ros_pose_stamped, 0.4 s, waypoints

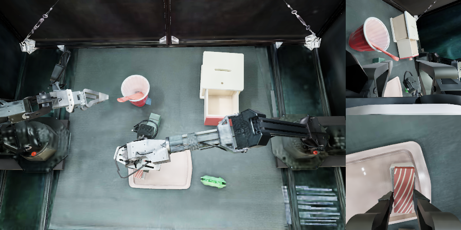R -83 99 45, 0 2 -100, 26 97 1, 26. L 102 202 218, 34 -86 -38, -20 -46 87, 37. Camera -234 -24 1031, 32 1 -95, -1 -100 -1
right_pose: {position: {x: -0.0831, y: 0.0994, z: 0.0446}, orientation: {x: -0.129, y: -0.992, z: -0.007, w: 0.001}}
right_gripper: {position: 0.0262}
left_pose: {position: {x: 0.1015, y: 0.2016, z: 0.2179}, orientation: {x: 0.829, y: 0.004, z: 0.200, w: 0.522}}
left_gripper: {position: 0.0367}

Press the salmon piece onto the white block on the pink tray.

right_pose: {position: {x: -0.0830, y: 0.0969, z: 0.0339}, orientation: {x: -0.128, y: -0.992, z: -0.001, w: -0.001}}
right_gripper: {position: 0.0000}
left_pose: {position: {x: 0.1138, y: 0.2060, z: 0.2097}, orientation: {x: 0.864, y: 0.197, z: 0.061, w: 0.460}}
left_gripper: {position: 0.0357}
